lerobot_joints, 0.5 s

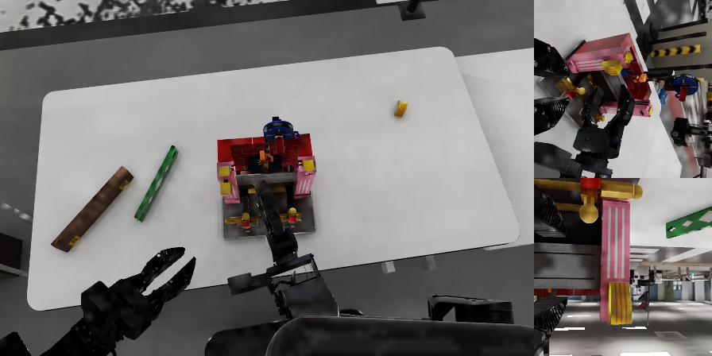R joints -12 -12 78 -86 48 63 -31, 413 20 129, 98 15 -10, 10 2 100, 66. L joints -3 91 -67 -124 42 -25 8, 279 189 210, 57 -69 -46, -77 -64 0, 22. Camera 141 58 925, 35 -7 -93, -19 -98 0
{"right_j1.pos": -12.2, "right_j2.pos": -12.1, "right_j3.pos": 78.4, "right_j4.pos": -85.5, "right_j5.pos": 47.6, "right_j6.pos": 63.1, "right_j7.pos": -30.7, "right_grip.pos": 67, "left_j1.pos": -3.5, "left_j2.pos": 91.5, "left_j3.pos": -67.0, "left_j4.pos": -124.5, "left_j5.pos": 41.7, "left_j6.pos": -24.8, "left_j7.pos": 7.5, "left_grip.pos": 22}

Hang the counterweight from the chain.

{"right_j1.pos": -13.9, "right_j2.pos": -10.5, "right_j3.pos": 77.3, "right_j4.pos": -82.1, "right_j5.pos": 46.4, "right_j6.pos": 61.1, "right_j7.pos": -30.9, "right_grip.pos": 67, "left_j1.pos": -3.5, "left_j2.pos": 91.5, "left_j3.pos": -67.0, "left_j4.pos": -124.5, "left_j5.pos": 41.7, "left_j6.pos": -24.8, "left_j7.pos": 7.5, "left_grip.pos": 22}
